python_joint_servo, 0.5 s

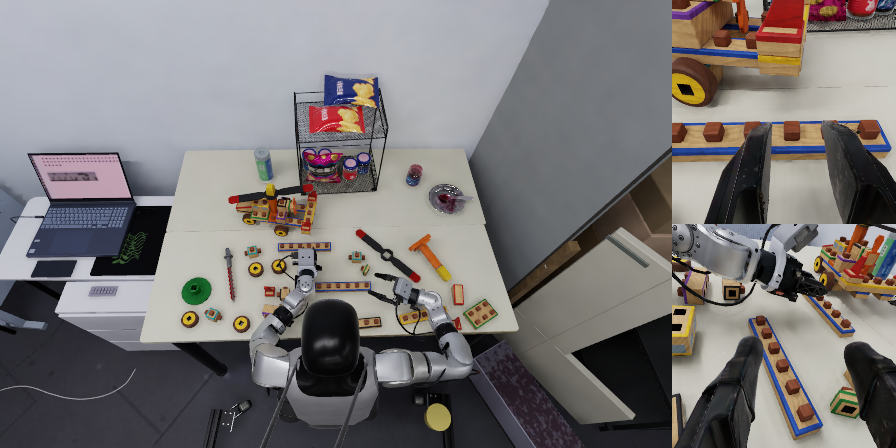R joints -14 -67 30 6 52 -29 51, 273 -137 126, 39 91 -17, 91 -35 20, 44. L joints -38 21 -38 14 -42 9 38, 427 81 62, 97 0 -25, 0 -100 1, 28. Camera -157 8 1169, 53 -2 -85, -1 -100 2
right.servo_j([-0.252, -1.165, 0.517, 0.111, 0.911, -0.500, 0.883])
right.gripper.move(0.044)
left.servo_j([-0.655, 0.364, -0.664, 0.242, -0.735, 0.155, 0.668])
left.gripper.move(0.028)

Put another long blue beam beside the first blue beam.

right.servo_j([-0.287, -1.144, 0.566, -0.066, 0.822, -0.383, 0.692])
right.gripper.move(0.045)
left.servo_j([-0.667, 0.323, -0.667, 0.348, -0.709, 0.091, 0.643])
